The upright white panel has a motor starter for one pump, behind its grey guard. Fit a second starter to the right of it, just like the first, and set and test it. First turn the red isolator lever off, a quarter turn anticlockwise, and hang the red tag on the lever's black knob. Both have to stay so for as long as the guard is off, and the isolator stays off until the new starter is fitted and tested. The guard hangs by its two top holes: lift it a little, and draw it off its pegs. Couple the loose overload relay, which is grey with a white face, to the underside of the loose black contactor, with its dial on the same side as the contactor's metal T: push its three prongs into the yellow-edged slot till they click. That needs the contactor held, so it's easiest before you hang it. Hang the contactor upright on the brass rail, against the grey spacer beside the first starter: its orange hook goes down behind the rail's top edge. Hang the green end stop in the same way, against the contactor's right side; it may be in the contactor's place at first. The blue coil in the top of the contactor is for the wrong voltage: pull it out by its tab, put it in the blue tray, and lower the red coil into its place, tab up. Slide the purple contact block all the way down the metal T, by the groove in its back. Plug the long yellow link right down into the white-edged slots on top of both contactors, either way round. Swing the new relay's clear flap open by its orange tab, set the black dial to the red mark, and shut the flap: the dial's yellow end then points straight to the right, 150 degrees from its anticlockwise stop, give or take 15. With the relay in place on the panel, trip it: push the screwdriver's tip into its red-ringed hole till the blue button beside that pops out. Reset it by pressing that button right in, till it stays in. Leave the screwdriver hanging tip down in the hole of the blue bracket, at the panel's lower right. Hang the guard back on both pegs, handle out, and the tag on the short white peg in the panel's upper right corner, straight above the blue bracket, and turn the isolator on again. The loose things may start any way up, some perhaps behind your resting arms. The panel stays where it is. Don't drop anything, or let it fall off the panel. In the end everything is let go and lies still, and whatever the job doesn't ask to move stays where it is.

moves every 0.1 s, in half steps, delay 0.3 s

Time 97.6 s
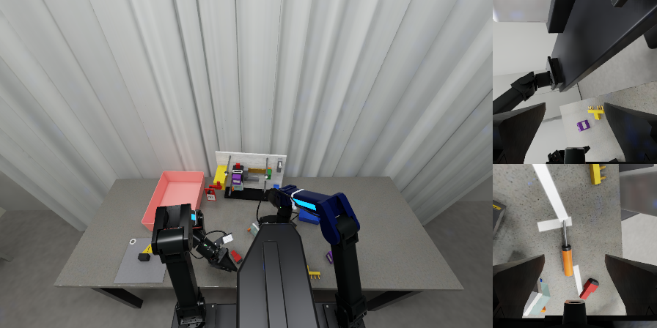C546 R534723343490594468474467409073 L487702307577540450467591524072

R523514532511536471500
R526514559511534473500
R529512569508530477500
R530510565506524481500
R530510565506520482500
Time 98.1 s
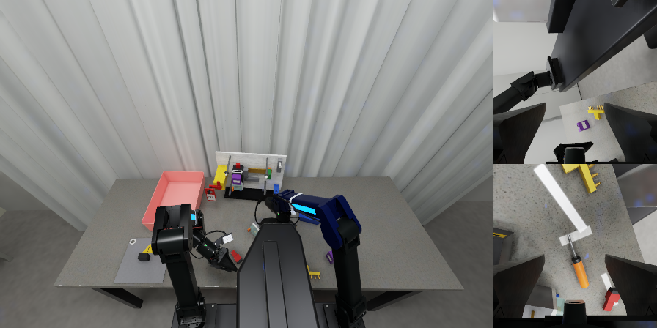C546 R537725346503597477449481416073 L487702307577540450467591524072

R527510567506518484500
R527508573506518484500
R519506548503512488500
R519510546501510490500
R522514557501512490500
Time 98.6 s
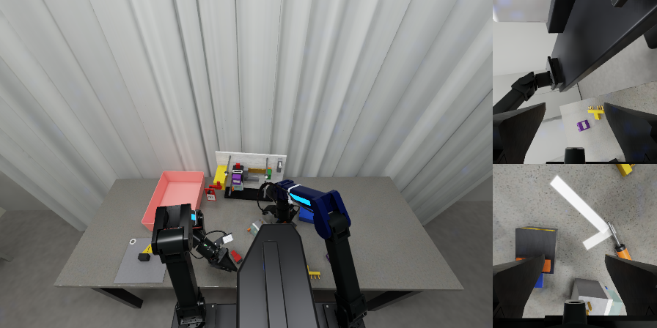C546 R543726363511598482434494425073 L487702307577540450467591524072

R520514542501510492500
R521532512499506494500
R511548495
R508552497
R508546499
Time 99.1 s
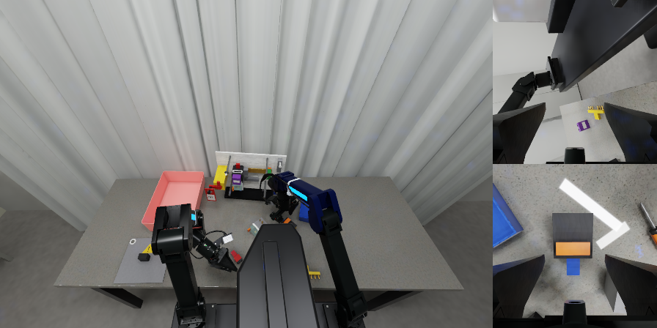C546 R547729372516597482428499430073 L487702307577540450467591524072

R508538499
R506536497
R506532497
R506526499
R506522501
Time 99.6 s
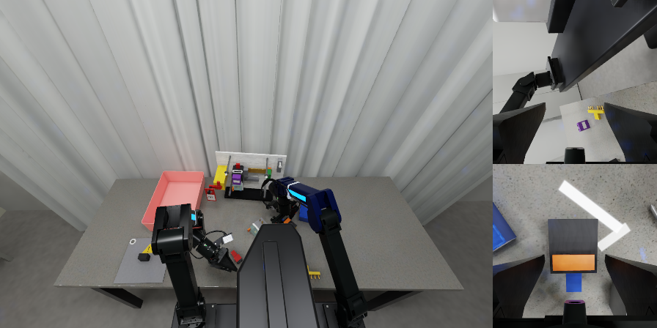C546 R548737371516597482428499431073 L487702307577540450467591524072

R506522499
R504524498
R506526497
R506520499
R504514498500500498460
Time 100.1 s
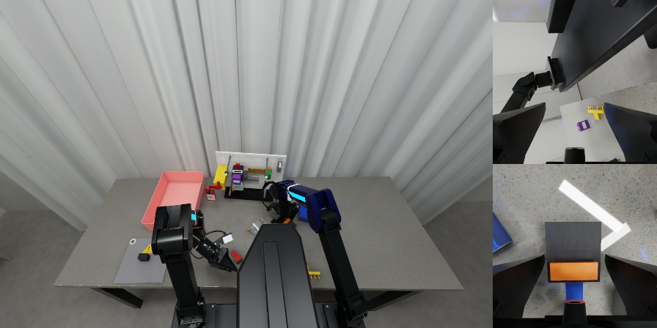C546 R548740371515597482428499431073 L487702307577540450467591524072

R502510500500498498460
R502510498500498498460
R502510498500500498460
R502510498500500498460
R502508498500500500460
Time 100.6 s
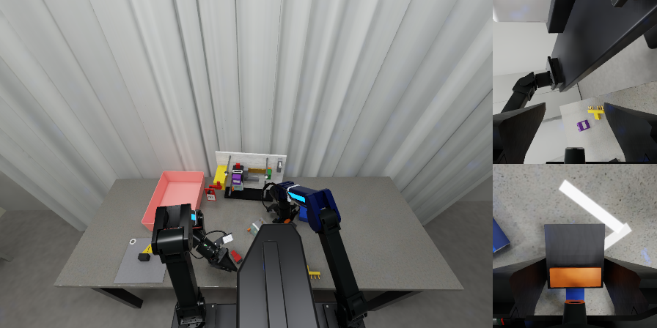C546 R549741371516597482428499431054 L487702307577540450467591524072

R502508498
R502508498
R502506498
R502506498
R502506498
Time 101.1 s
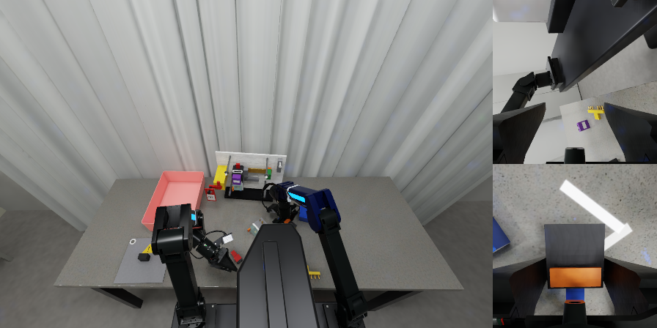C546 R549741370516597483428500430054 L487702307577541450467591524072

R502506498
R502506498
R502506498
R502506498
R502506498
R502506498
R502506498
R502506498
R500484496 L501502510506498499500
R499462492498498502490 L500506520514494497500
R481452472495492514490 L498510540527486495500
R462442456492486523490 L497512554537480494500
R465458468494488519490 L500508540527486495500
R459468466494486523490 L500506540527488495500
R454472455491484529490 L499508548531486493500
R457472465493486527490 L498506542529488493500
R449470469495484532490 L497506546531488491500
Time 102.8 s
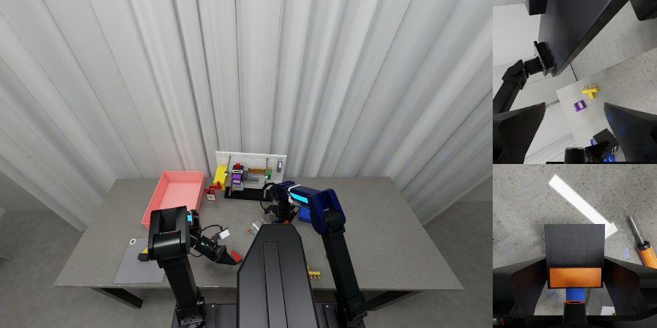C546 R543735362505597477435486425054 L486704317582547468467586540072

R447466464494482536490 L497506554537484492500
R436460457494478544490 L495506566545482491500
R432458461495478546490 L495504568547484489500
R433458467497478548490 L493504566547486489500
R435458471497478548490 L493502566547486489500
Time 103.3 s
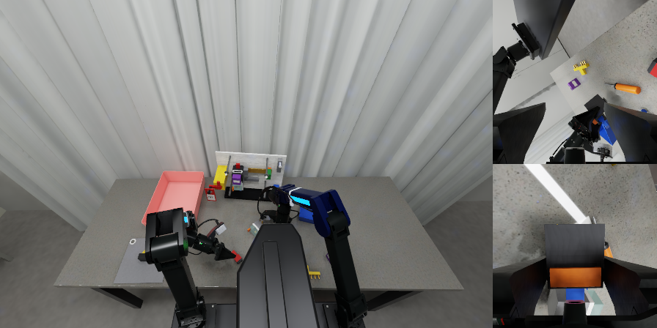C546 R534731353487595471449469420054 L485706326587548488466576555072

R434456479499480548490 L493500566547488489500
R434454481499480548490 L491498565549488489500
R435450487501480550490 L491498565549490489500
R437450490501480552490 L491498565549490489500
R438448498503480553490 L490496563549492489500
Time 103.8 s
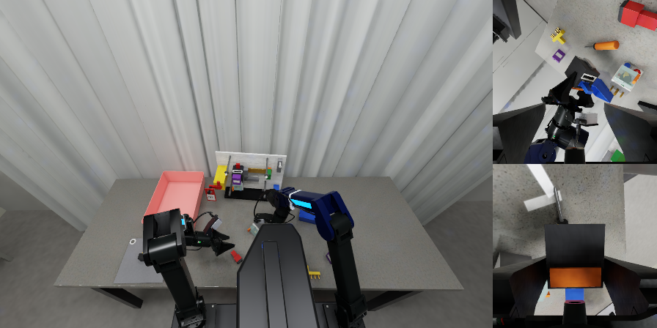C546 R520726347461585464477454414054 L483707341590540514464554576072

R438446502505482553490 L490494561549494491500
R439446508505484553490 L494494540533496493500
R440446512505484553490 L498492522517498496500
R442444518505484553490 L499494508
R446442521505486553490 L500496504
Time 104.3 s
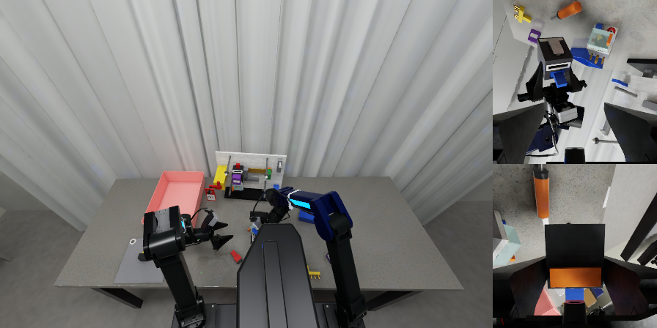C546 R508719347440569459506453412054 L481708352591529529462530587072

R451442523505488551490 L500496504
R459446524505490547490 L502496504
R466452523504492541490 L500496504
R472456519501496532490
R478458516499496528490
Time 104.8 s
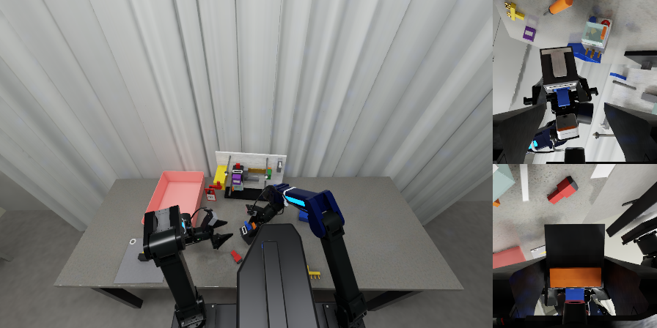C546 R498713353425549456528464411054 L481707353591528530462530588072

R480460514500498524490
R485462511500498522490
R485464511500500520490
R485462511500500520490
R485462513500500522490
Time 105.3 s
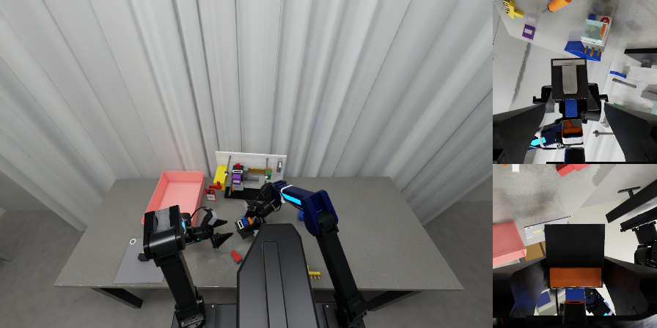C546 R494711356421540455535470411054 L481707353591527530462530588072

R487464511498498520490
R491468505497500514490
R494472501497500510490
R494472501497502510490
R494472501497502510490
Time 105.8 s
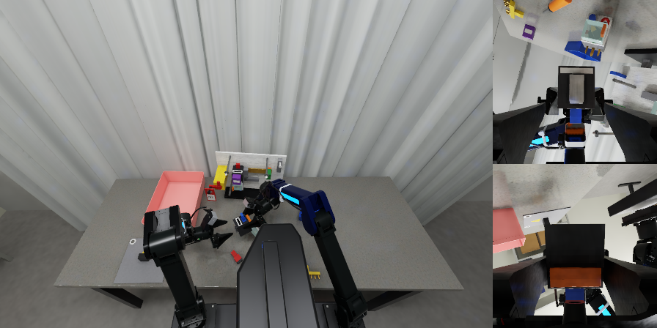C546 R492709358419536454538473412054 L481707353591527530462530588072

R494472501497502510490
R496476502499500508490
R498482502
R498490500
R500496500
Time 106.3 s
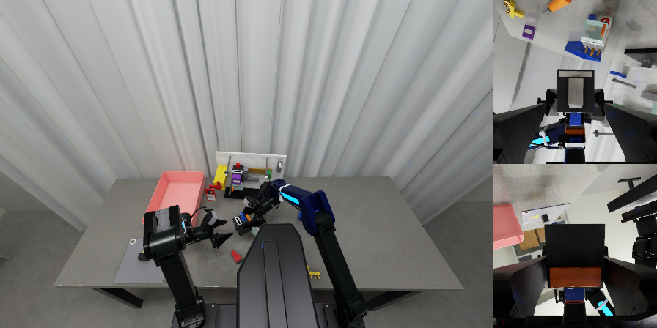C546 R491707358417532454539473412054 L481707353591527530462530588072

hold
hold
hold
L514504503500502498500
L527510509502502498500
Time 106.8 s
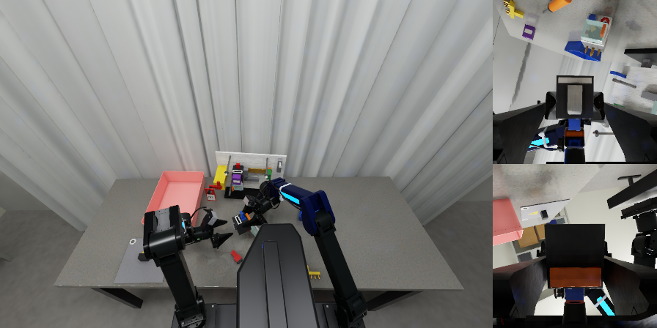C546 R491706358417532454539474412054 L481707353591527530462530588072

L537512514504502498500
L534510518506500499500
L521506514
L517504514
L519506514
L521508512
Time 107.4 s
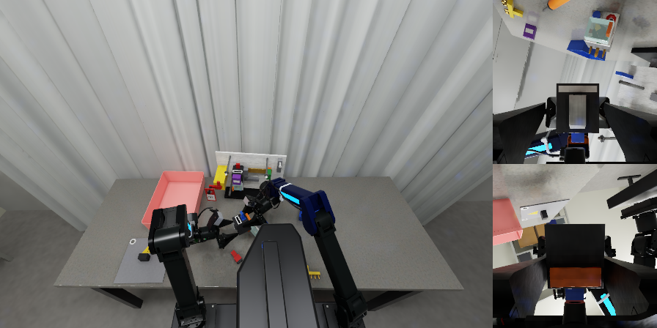C546 R491706358417532454539474412054 L488709354593524529465528589072

L517508512
L511506511
L511506511
L511506509
L513506509
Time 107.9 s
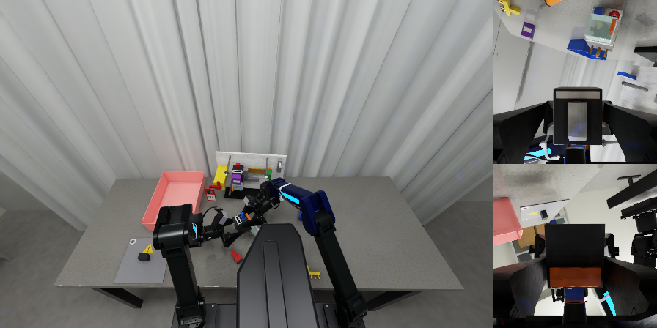C546 R491706358417532454539474412054 L492710356593524529465528589072

L509504509
L503504508500498502460
L499502506500498502460
L500502504500498502460
L500502500500498500460
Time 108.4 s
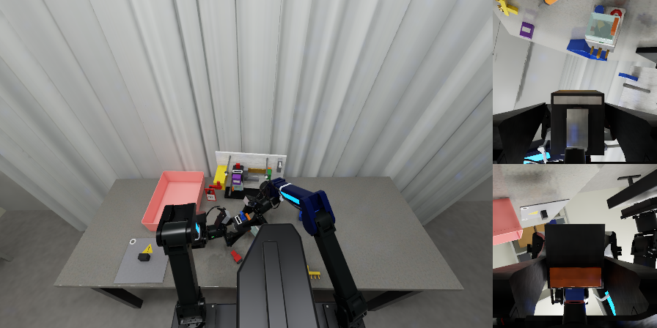C546 R491706358417532454539474412054 L495710357593524529465528589057

L500502500500498500460
L500502502500498500460
hold
hold
hold
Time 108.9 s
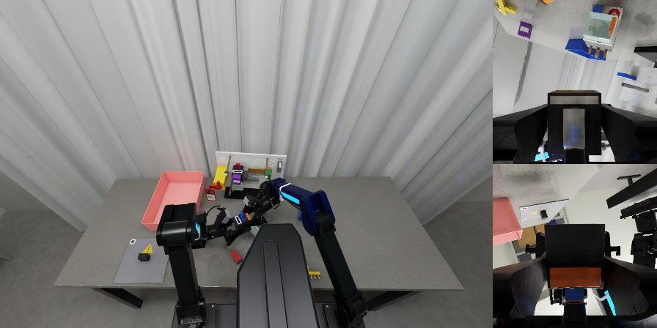C546 R491706358417532454539474412054 L495711357592524529464528589054

hold
R500500500500500500514
R500500500500500500512
R500500500500500500510
R502506500 L502492498
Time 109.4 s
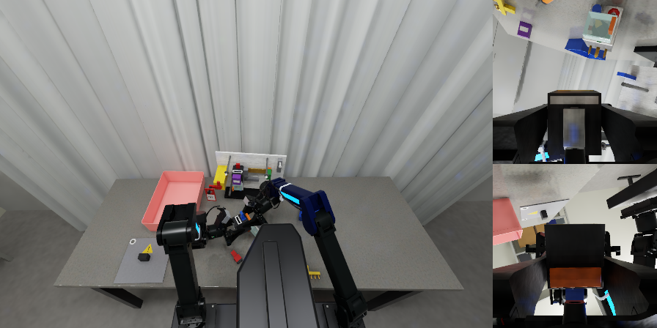C546 R491706358417531454539474412059 L494711357592525530463528589054

R502508500 L504492498
R502508498 L502492498
R502508498 L502492498
R502506498 L502494498
hold
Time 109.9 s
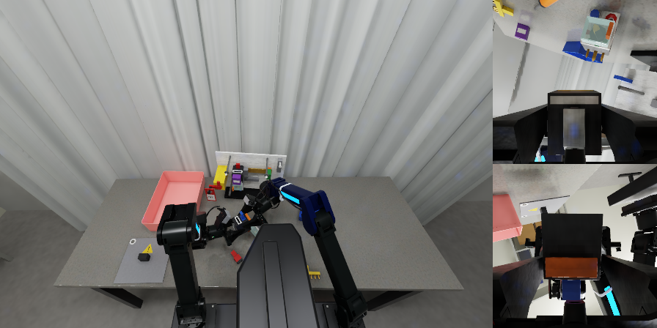C546 R491705358417531454539475412065 L494712358592526530463529588054

hold
hold
hold
hold
R517494510
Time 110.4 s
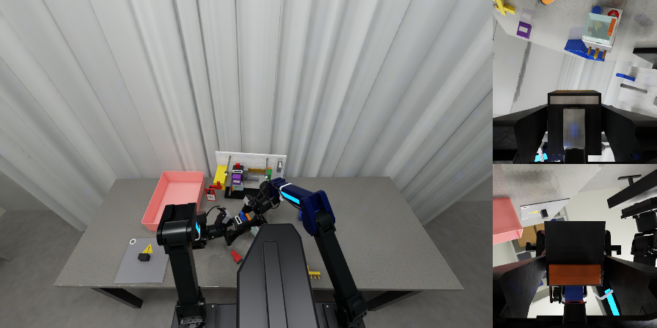C546 R492706358417532454539474412065 L495711357592525530464528589054

R532488519
R554478524502502498500
R566476521507502495500
R560474518509502495500
R557464508519504492500
R561460498526506487500
R544468499523506488500
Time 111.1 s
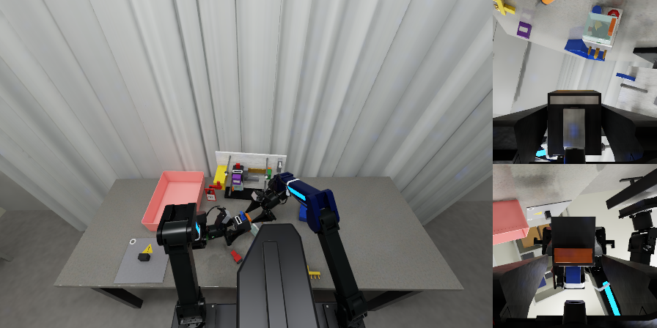C546 R504701363417536457536476410065 L495711357592525530464528589054

R546470503525510489500
R555472498526512485500
R544472502524510486500
R542472506521512488500
R540480500519512488500
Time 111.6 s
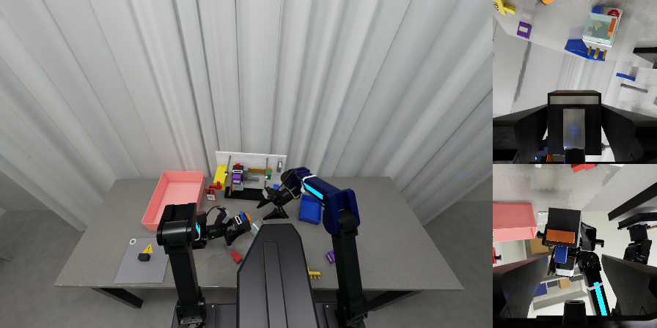C546 R516693362419550469530490405065 L495711357592525530464528589054

R542474502519512488500
R525480507515508493500
R520488504511508493500
R520488502509508493500
R522484504511508495500
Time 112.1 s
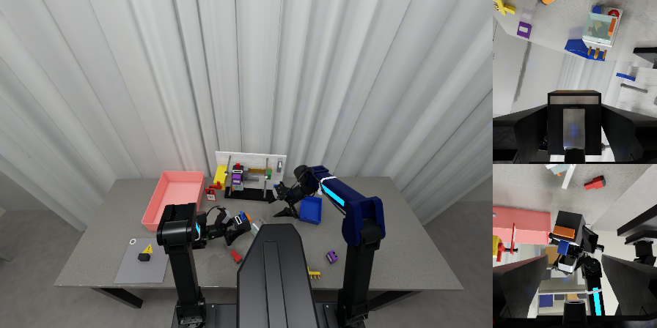C546 R525687363423562485521504402065 L495711357592525530464528589054

R518486504508506497500
R514490503506506497500
R510490503504504496500
R508490503506504499500
R512490501506506499500
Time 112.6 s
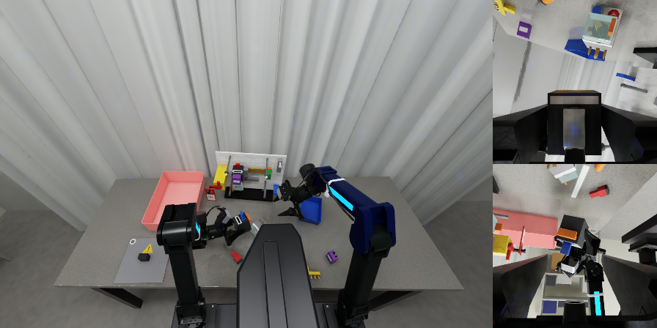C546 R530685363425565492517508402065 L495711357592525530464528589054

R512488503506506497500
R508490505504504498500
R502494504
R500496502
R500496502
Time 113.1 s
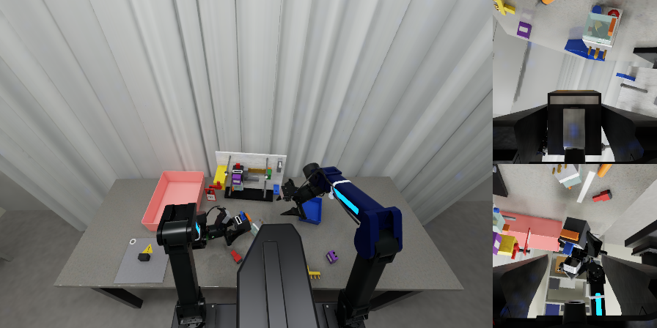C546 R532683363426567497515511402065 L495711357592525530464528589054

R500496502
R500496502
R498496502
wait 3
L511506507501498506490
L523512512503496512490
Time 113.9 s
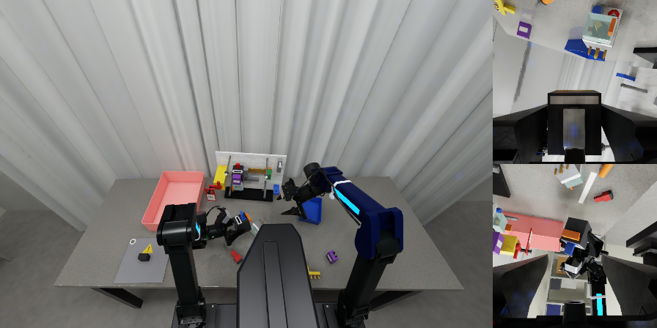C546 R532683363426567497514512402065 L495711357592525530464528589054

L539520528506488523490
L550526541509480529490
L535520536508482521490
L532518539513480515490
L536520542513476515490
L540516540514478516490
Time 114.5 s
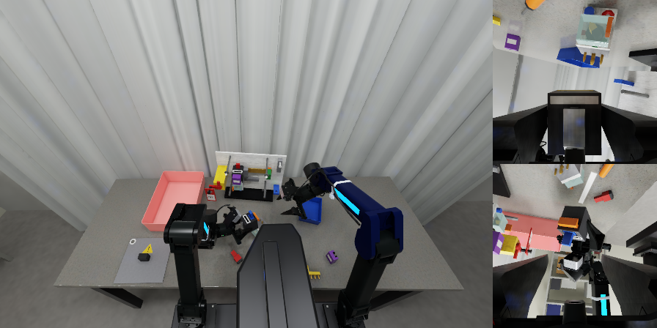C546 R532683363426567497514512402065 L505715362586536537455516588054

L530512537513478509490
L521514534512478505490
L517510530510480505490
L513506527510484503490
L504502522506488503490
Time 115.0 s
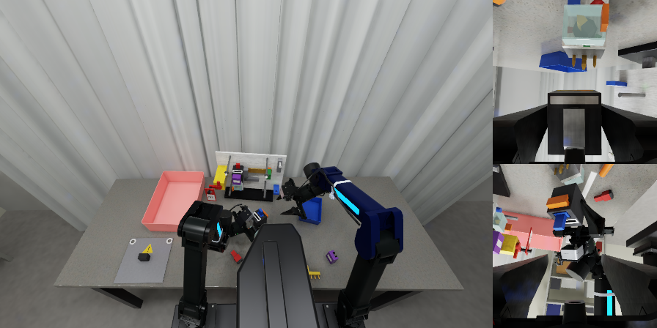C546 R532683363426567497514512402065 L514719368578539550445505583054

L496508516504490500490
L495512514502492500490
L495516512502492502490
L497514512504492502490
L497514512504492500490
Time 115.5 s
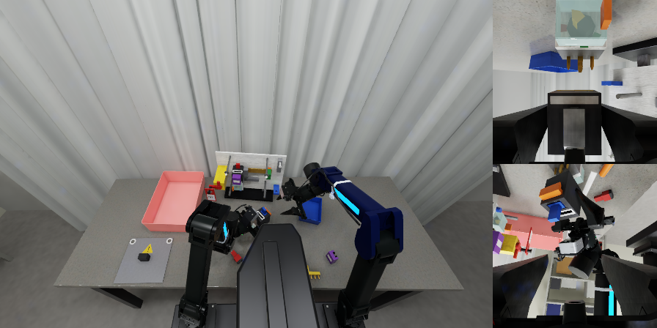C546 R532683363426567497514512402065 L516721370576538553442502581054

L497512510502494500490
L495504510502494500490
L495500510502494500490
L495500510502494500490
L493502509502494500490
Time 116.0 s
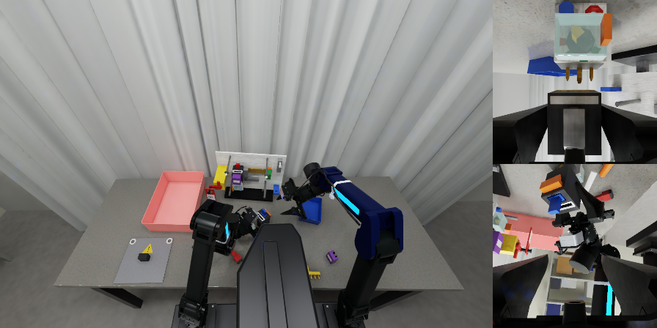C546 R532683363426567497514512402065 L516723371575538554441502581054

L493502507502494502490
L495500506
L498500504
hold
hold
